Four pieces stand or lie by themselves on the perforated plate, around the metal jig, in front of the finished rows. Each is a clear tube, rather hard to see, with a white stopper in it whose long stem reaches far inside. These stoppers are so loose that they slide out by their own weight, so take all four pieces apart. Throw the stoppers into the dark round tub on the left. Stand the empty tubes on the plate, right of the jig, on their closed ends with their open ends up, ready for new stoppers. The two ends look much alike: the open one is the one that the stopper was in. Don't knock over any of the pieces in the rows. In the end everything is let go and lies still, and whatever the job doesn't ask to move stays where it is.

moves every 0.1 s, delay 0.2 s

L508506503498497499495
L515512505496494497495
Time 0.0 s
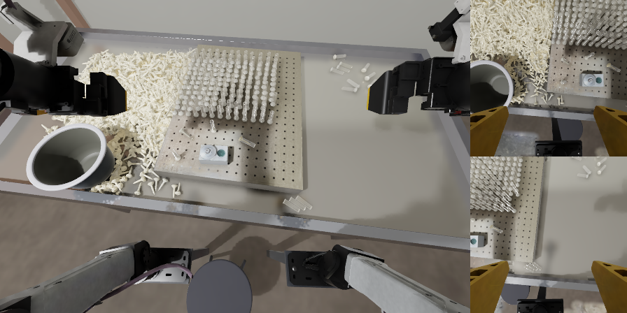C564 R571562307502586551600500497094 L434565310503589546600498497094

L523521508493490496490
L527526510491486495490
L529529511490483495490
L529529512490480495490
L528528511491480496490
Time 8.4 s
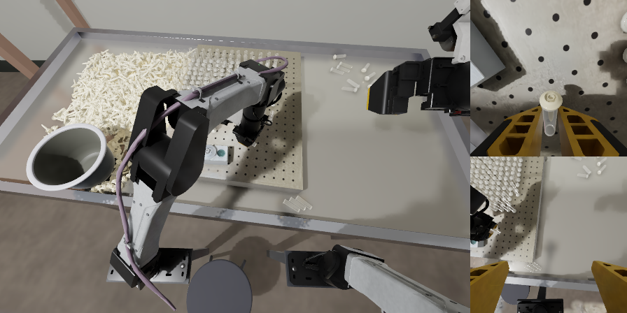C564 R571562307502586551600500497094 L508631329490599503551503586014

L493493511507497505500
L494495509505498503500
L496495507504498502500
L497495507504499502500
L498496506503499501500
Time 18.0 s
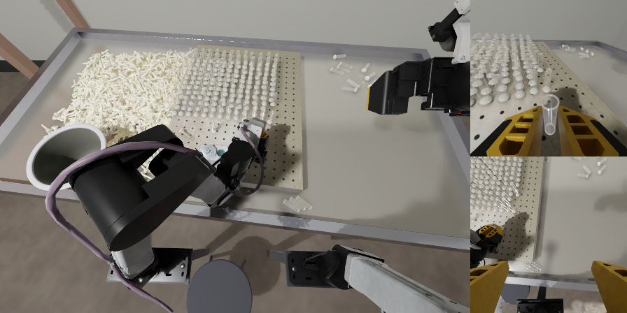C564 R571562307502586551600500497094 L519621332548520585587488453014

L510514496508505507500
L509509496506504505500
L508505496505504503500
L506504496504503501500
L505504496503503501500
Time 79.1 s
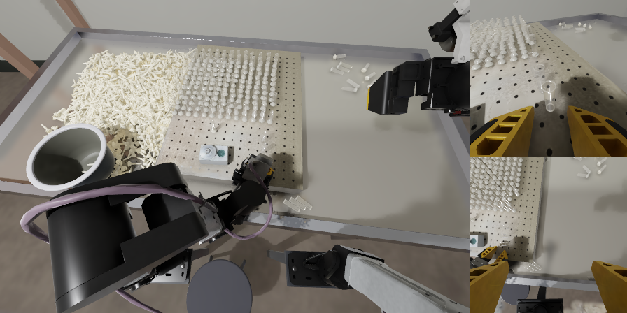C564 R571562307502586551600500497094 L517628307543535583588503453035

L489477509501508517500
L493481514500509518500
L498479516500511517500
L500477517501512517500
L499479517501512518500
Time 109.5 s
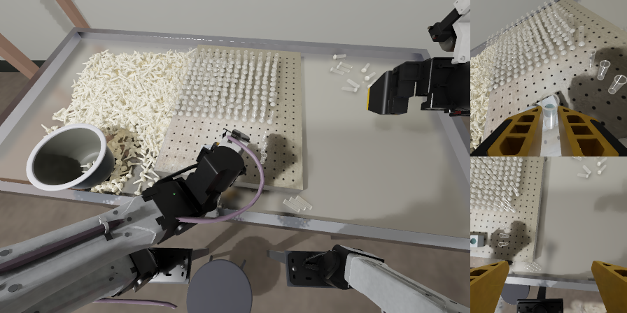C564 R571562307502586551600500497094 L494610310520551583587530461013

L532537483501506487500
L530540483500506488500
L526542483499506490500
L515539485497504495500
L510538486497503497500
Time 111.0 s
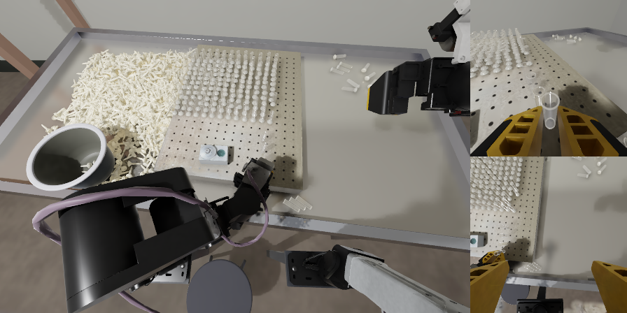C564 R571562307502586551600500497094 L520625304550525583586499449013

L494520493497500503500
L495518493497500503500
L494518493497500504500
L494518493497500504500
L494518493497500504500
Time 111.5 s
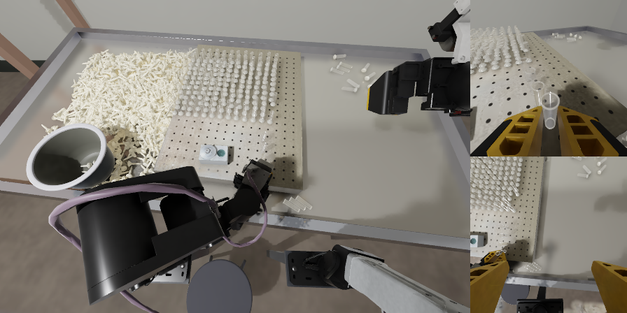C564 R571562307502586551600500497094 L520627304550525583586499449013

L494515493497500503500
L496509496
L498503499
L498503499
L498503499
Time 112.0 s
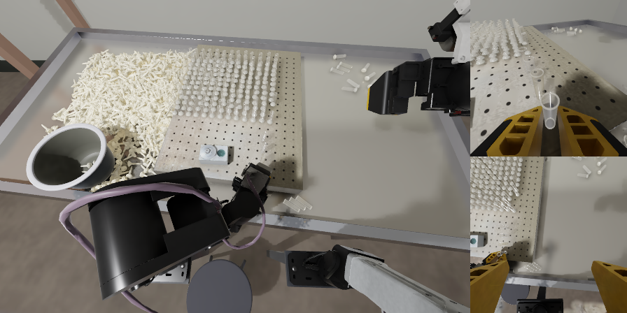C564 R571562307502586551600500497094 L519631303550529582585500448013

L498503499
L498503500
L498503500
L498503500
L498503500
L498503500
L499502500
L499502500
L499502500
L499502500
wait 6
L499501500500499501523
L499501500500499501523
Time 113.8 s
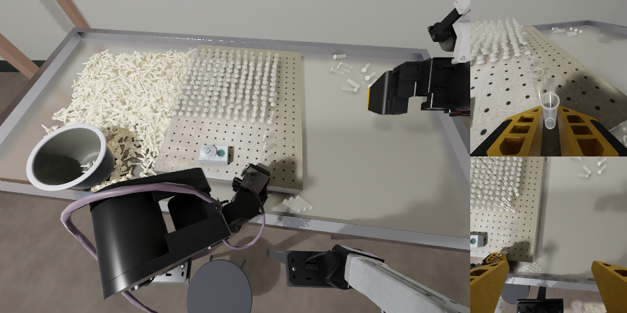C564 R571562307502586551600500497094 L519631303550528582586499448013

L501495501501500498512
L506487502503500495500
L506487502503500495500
L505490502502500496500
L502485497501501497500
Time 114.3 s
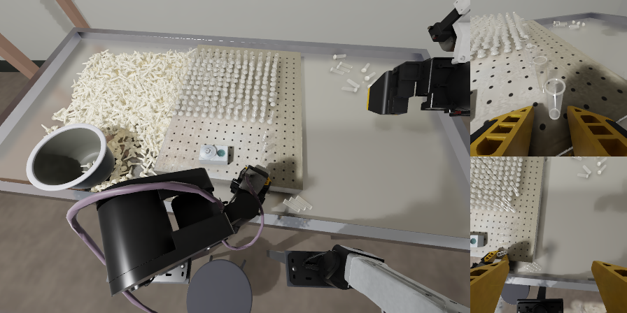C564 R571562307502586551600500497094 L517634302548532582586502449035

L500479492501501497500
L496468486501501497500
L491463483501500497500
L488450483501499496519
L488440484501499496519
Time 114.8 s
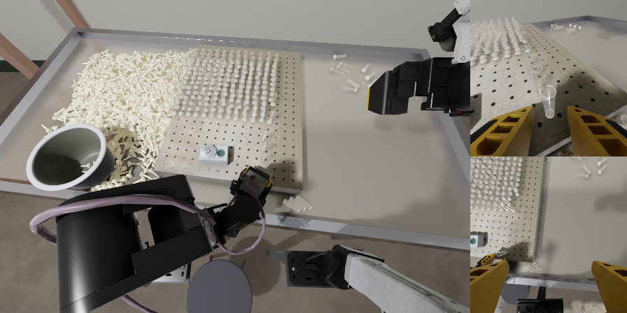C564 R571562307502586551600500497094 L517628299550532581585502447035

L491433488502498494529
L494432492503498493521
L500451498503498493510
L503469501502499493500
L502488501501499497500
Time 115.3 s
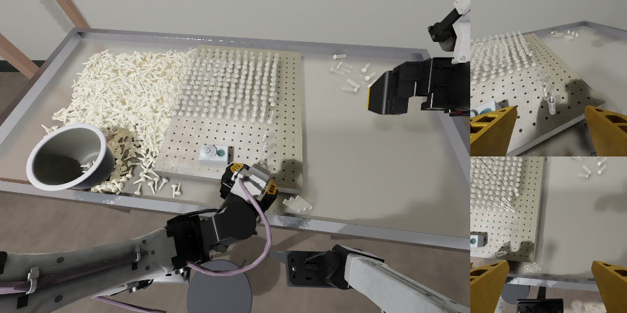C564 R571562307502586551600500497094 L512608292549532581585503447074

L502493501
L502492501
L502492501
L502493501
L502494500
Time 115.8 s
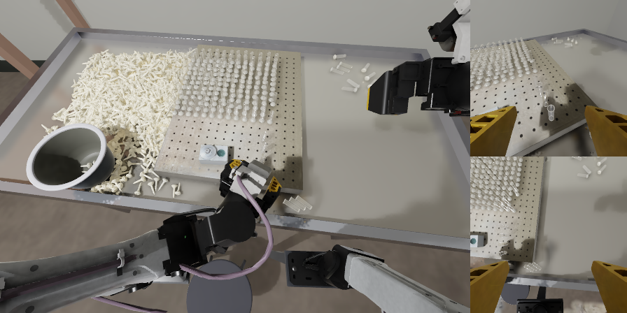C564 R571562307502586551600500497094 L513604292549530582585502448074

L501496500
L500498500
hold
hold
hold
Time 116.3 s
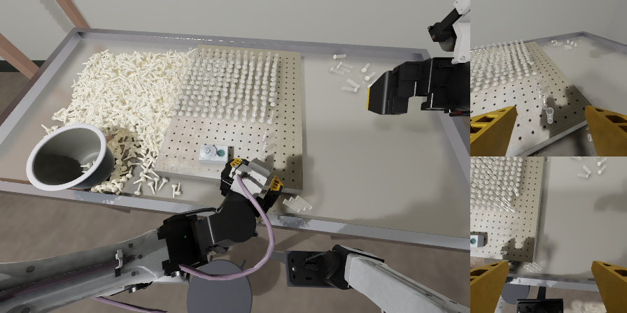C564 R571562307502586551600500497094 L513602293550528582585500448074

hold
hold
hold
hold
hold
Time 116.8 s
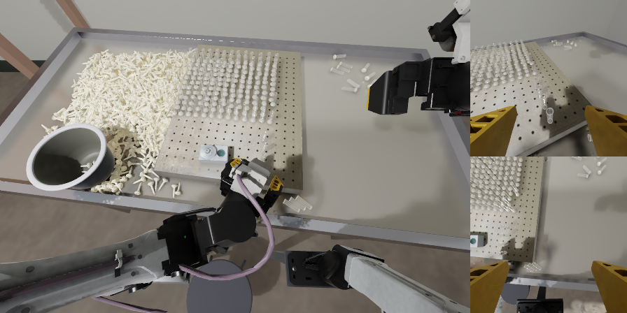C564 R571562307502586551600500497094 L513602293550528582585500448074

hold
hold
hold
hold
hold
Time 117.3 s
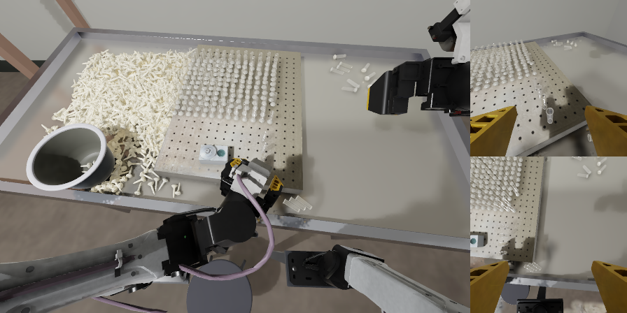C564 R571562307502586551600500497094 L513602293550528582585500448074

hold
hold
hold
hold
hold
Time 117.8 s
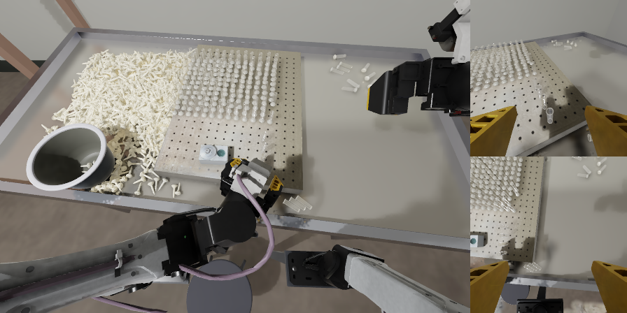C564 R571562307502586551600500497094 L513602293550528582585500448074

done
